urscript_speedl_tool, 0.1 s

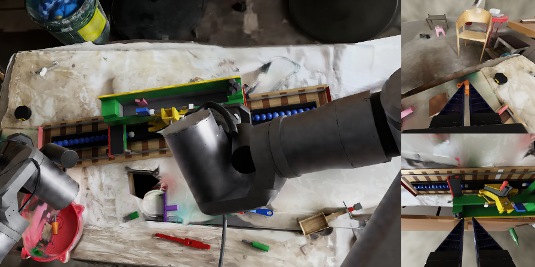R -88 699 248, -4 86 50, -100 1 -8, 21. L -623 800 201, -79 51 34, 39 -1 92, 11. Camera 855, -16 95 27, 99 17 0

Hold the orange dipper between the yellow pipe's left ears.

speedl(in_tool([0.000, 0.000, 0.000, 0.00, 0.00, 0.00]), a=5) # right
rq_move(204) # right
speedl(in_tool([0.053, 0.002, -0.030, 0.00, 0.00, 0.00]), a=5) # left
rq_move(255) # left
